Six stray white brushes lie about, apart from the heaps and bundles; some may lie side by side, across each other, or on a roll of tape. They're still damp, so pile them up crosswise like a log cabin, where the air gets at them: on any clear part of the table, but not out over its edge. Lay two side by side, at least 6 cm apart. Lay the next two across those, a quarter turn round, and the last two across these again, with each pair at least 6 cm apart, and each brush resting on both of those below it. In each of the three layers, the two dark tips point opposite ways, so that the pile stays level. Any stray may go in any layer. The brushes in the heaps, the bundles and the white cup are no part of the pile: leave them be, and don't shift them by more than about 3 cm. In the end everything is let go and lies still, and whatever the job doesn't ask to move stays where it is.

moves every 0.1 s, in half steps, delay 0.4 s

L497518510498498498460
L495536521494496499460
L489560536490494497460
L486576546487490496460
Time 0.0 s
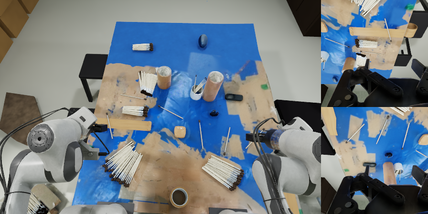C561 R606693322502589545400501502088e585644175 L429689333502588547400501502088e436644183

L482578549487490496460
L481580551487488496469
L481582553485488496478
L481584555485486496488
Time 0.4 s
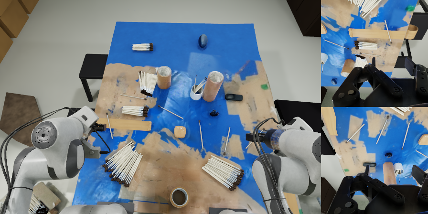C561 R606693322502589545400501502088e585644175 L429694335502589545400502501060e436641186

L484562545490490497500
L484560547490488497500
L482560549489488495500
L481568555487486496500
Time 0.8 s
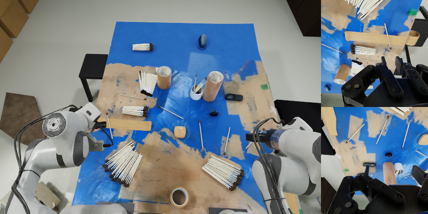C561 R606693322502589545400501502088e585644175 L427708342502593538400503497024e436631199

L484552547489490495500
L485558551489490495500
L485562554487488496500
L486572558487488496500
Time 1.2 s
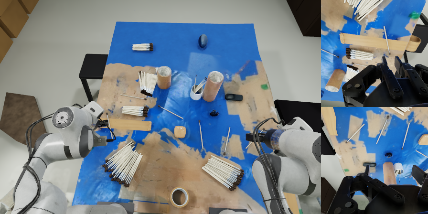C561 R606693322502589545400501502088e585644175 L425717346501594533400503493024e436625210

L491558550490490497500
L491562552490490497500
L491566554490488497500
L492574558488488498500
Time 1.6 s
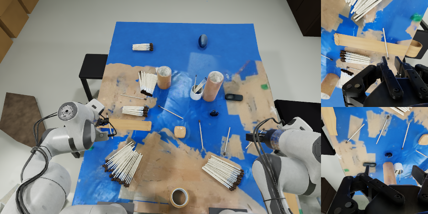C561 R606693322502589545400501502088e585644175 L422728352501596526401504488024e435620226

L493558549490490497500
L493564551490490497500
L491568556490488497500
L490576558490486497500
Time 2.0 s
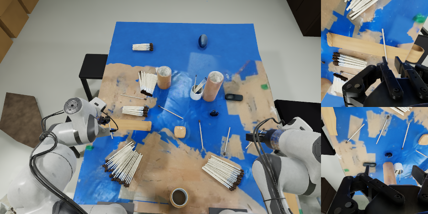C561 R606693322502589545400501502088e585644175 L421738357500598521401504484024e435618241

L493560549492490499500
L491566550490490499500
L491570550490488499500
L491574552490488499500
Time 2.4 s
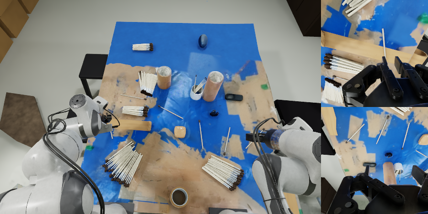C561 R606693322502589545400501502088e585644175 L420747361500599515402504480024e436619254

L492564547492490501500
L494558543492490501500
L497550539494490501500
L499542534494492499500
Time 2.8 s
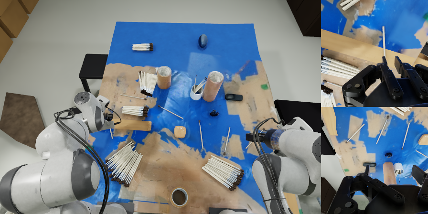C561 R606693322502589545400501502088e585644175 L418759367500600509403502475024e436622270

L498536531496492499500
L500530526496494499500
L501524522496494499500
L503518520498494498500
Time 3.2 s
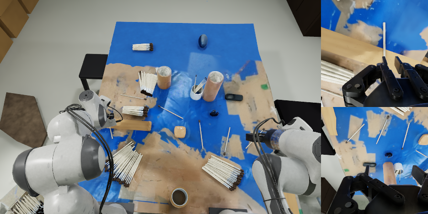C561 R606693322502589545400501502088e585644175 L417768371499600504404500472024e437627280

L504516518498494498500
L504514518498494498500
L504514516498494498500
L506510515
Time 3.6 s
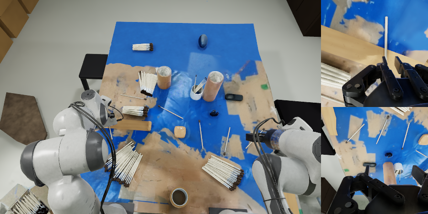C561 R606693322502589545400501502088e585644175 L416773373499600502404500471024e437630286

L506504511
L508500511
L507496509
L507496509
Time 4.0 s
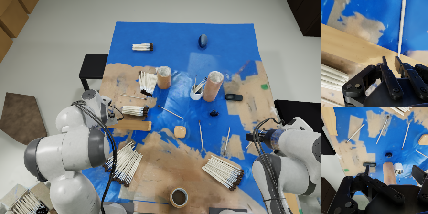C561 R606693322502589545400501502088e585644175 L416775374499600501405499470024e437631288

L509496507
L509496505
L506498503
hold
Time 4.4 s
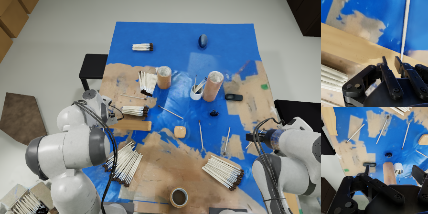C561 R606693322502589545400501502088e585644175 L415776374499600501405499469024e437632289

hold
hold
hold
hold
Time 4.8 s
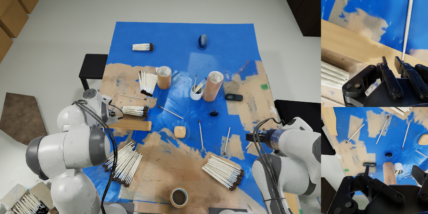C561 R606693322502589545400501502088e585644175 L416775375500600501405500468024e437632289

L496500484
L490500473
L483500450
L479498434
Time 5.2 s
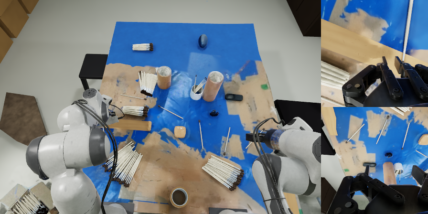C561 R606693322502589545400501502088e585644175 L416775375500600501405500468024e437632289

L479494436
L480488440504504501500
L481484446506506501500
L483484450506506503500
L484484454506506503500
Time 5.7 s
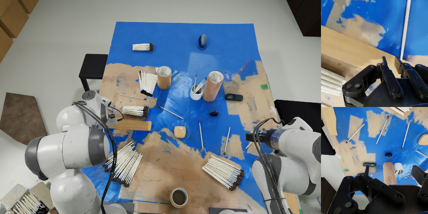C561 R606693322502589545400501502088e585644175 L415777370500600498406500466024e436631288

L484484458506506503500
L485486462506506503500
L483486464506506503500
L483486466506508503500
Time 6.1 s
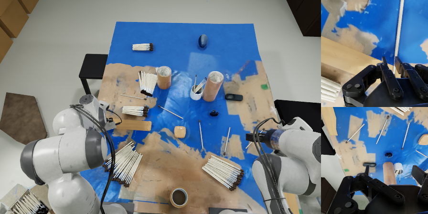C561 R606693322502589545400501502088e585644175 L413777364500600498406500466024e436630286

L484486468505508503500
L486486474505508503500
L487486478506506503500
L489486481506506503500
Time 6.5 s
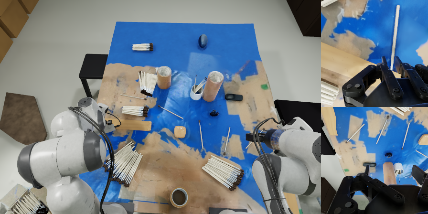C561 R606693322502589545400501502088e585644175 L413777361500600498406500466024e435629284

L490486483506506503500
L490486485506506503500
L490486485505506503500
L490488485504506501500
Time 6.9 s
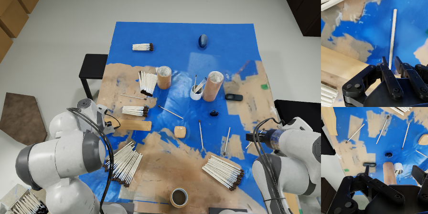C561 R606693322502589545400501502088e585644175 L412777359500600498406500466024e435628283

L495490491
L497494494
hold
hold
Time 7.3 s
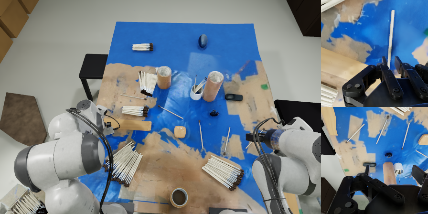C561 R606693322502589545400501502088e585644175 L411777358500600500405499467024e435627282

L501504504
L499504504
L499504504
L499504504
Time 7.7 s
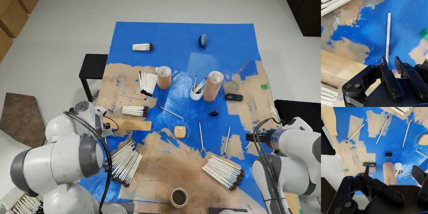C561 R606693322502589545400501502088e585644175 L411775357500600501405500469024e435626279

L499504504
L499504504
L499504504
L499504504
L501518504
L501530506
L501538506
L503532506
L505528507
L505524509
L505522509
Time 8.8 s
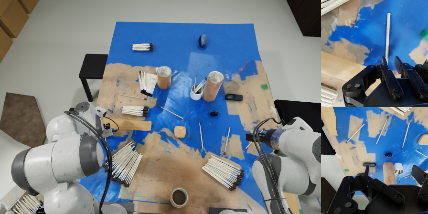C561 R606693322502589545400501502088e585644175 L410777357499600501405499469024e435627280

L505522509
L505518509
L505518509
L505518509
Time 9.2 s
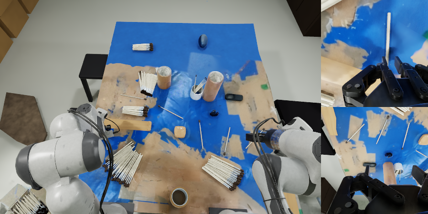C561 R606693322502589545400501502088e585644175 L410781357498600500405498470024e435629284

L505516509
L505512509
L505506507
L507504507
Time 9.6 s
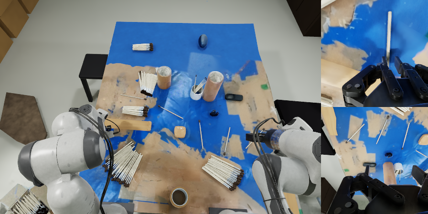C561 R606693322502589545400501502088e585644175 L410783357498600500405498470024e435630286

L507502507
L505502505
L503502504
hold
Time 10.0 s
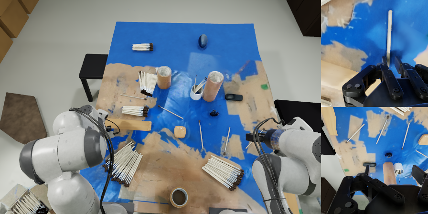C561 R606693322502589545400501502088e585644175 L410785357498600500405499469024e434631287

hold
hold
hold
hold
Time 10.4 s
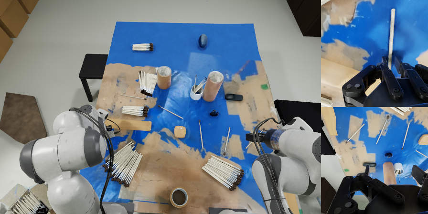C561 R606693322502589545400501502088e585644175 L411785358499600501405500469024e434631287

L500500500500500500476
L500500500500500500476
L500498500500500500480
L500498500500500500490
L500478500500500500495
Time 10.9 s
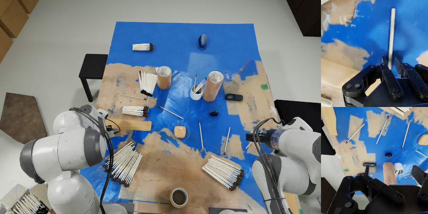C561 R606693322502589545400501502088e585644175 L411785358500600501405500469020e434631288

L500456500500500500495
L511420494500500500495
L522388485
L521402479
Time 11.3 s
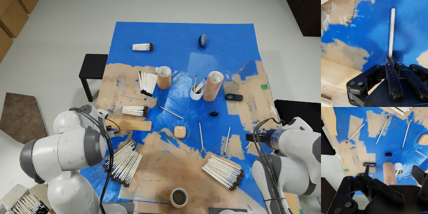C561 R606693322502589545400501502088e585644175 L411785358500600501405500469006e434631287

L517430474
L512462466
L505484465494496501495
L504492467494498503495
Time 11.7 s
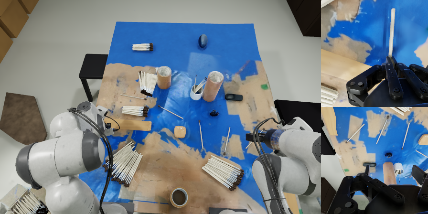C561 R606693322502589545400501502088e585644175 L412777360500600502405500470006e435628283

L504492471494498503495
L505490479
L504488487
L503490494
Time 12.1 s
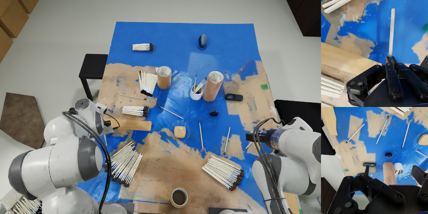C561 R606693322502589545400501502088e585644175 L413772359500600503405501470006e435625277

L500496498
hold
hold
L498504502
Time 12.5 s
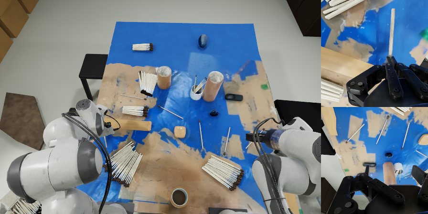C561 R606693322502589545400501502088e585644175 L413770357499600501405499469006e435624275

L498504502
L498504502
L498504502
L498504502
L498504502
L498504502
L525498493
L554492481
L579486469
L567482475
L571480470
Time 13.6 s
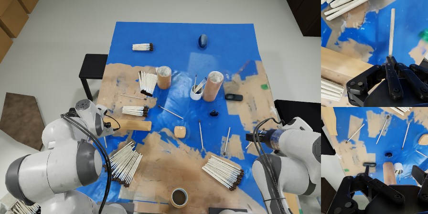C561 R606693322502589545400501502088e585644175 L414770356499600501405499469006e436624274

L574482466
L585484460
L568486469
L573486470
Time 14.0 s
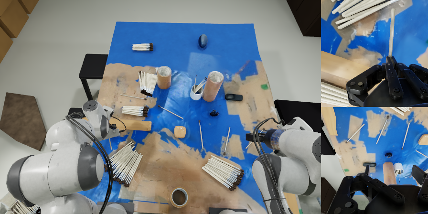C561 R606693322502589545400501502088e585644175 L422770353498600499405498470006e437623272

L575488470506498499495
L584488466506498499495
L569488474506498499495
L571488472506498499495
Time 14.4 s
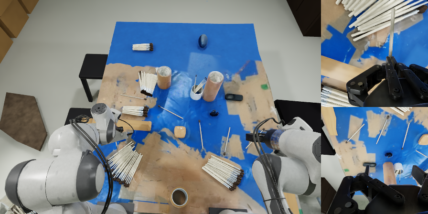C561 R606693322502589545400501502088e585644175 L433770348499600498405498470006e439621268

L573488470506498499495
L584488466506498499495
L567488475506498499495
L569488474506498497495
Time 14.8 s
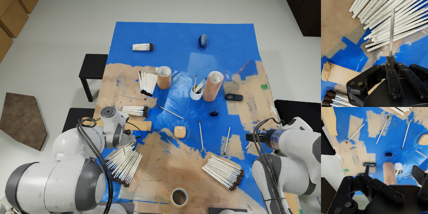C561 R606693322502589545400501502088e585644175 L445770343498600498405498470006e441620264

L573488472506498497495
L585490468508498497495
L569490474508498497495
L571490472506498497495
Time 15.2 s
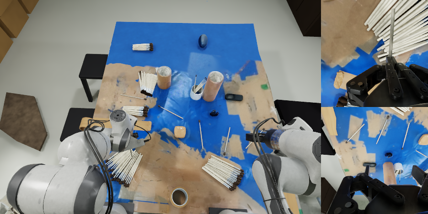C561 R606693322502589545400501502088e585644175 L455769339498600498405498469006e442620261

L575490472506498497495
L586490468506496497495
L569490474506496497495
L573490474506498497495
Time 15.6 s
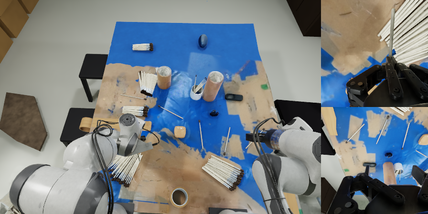C561 R606693322502589545400501502088e585644175 L466770334498600498405498470006e444619259

L575490472506498497495
L586490468506498497495
L569490476506498497495
L571502476506498497495
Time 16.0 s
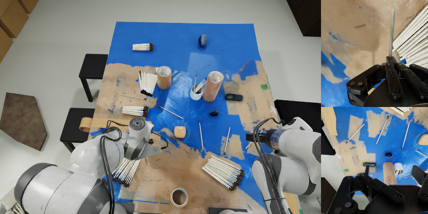C561 R606693322502589545400501502088e585644175 L476769330498600498405497469006e446619258

L574512478503496495495
L582522477
L568522483
L554538493
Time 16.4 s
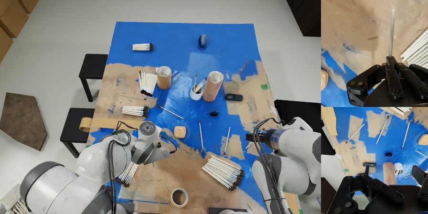C561 R606693322502589545400501502088e585644175 L486769325497600499405497469006e448619257

L539546503
L531552508
L529550508
L529544508
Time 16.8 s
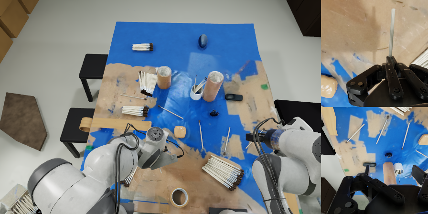C561 R606693322502589545400501502088e585644175 L495772320498600499405498469006e451620259

L528534510
L526528513
L524524513
L520520513
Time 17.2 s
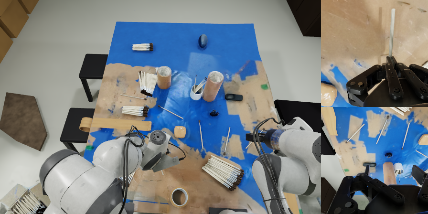C561 R606693322502589545400501502088e585644175 L497779319498600499405498469006e454622265

L518520514
L518520514
L516516514
L516512514
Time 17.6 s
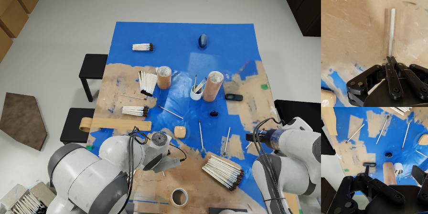C561 R606693322502589545400501502088e585644175 L498782319498600499405498469006e456624269

L516508514
L516504512
L516502512
L516502512
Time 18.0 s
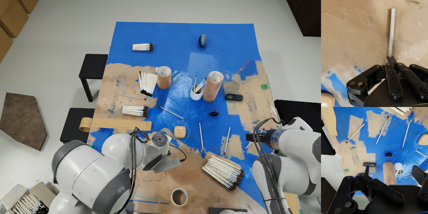C561 R606693322502589545400501502088e585644175 L498784319498600499405498468006e457625271

L514502510
L509504507
L505502503
hold
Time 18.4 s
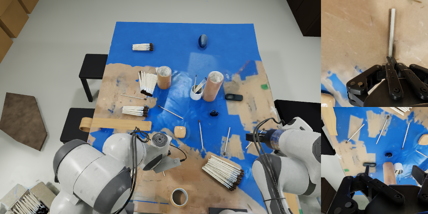C561 R606693322502589545400501502088e585644175 L499784319499600500405499468006e458625272

hold
hold
hold
L498496500502500502519
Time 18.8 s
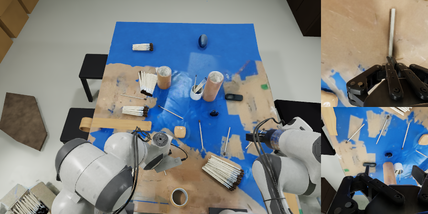C561 R606693322502589545400501502088e585644175 L500785320499600500405499468006e458626273

L498496500502500502519
L500474498500500500517
L500454498500498500507
L493420509500490500500
L486390516498484500500
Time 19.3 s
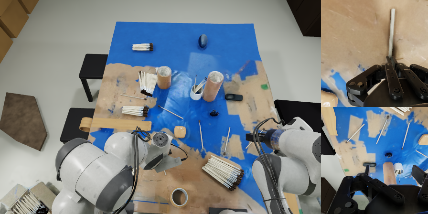C561 R606693322502589545400501502088e585644175 L500785320499600500405499468012e458626273

L473390536498480500500
L463402552498480500500
L455422559498482500500
L453450567496482501500
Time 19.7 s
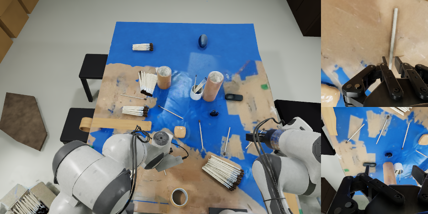C561 R606693322502589545400501502088e585644175 L501779322499600501407500463024e456624268

L453472573494482501500
L454486577494480501500
L469496553494488499500
L471504556494488499500
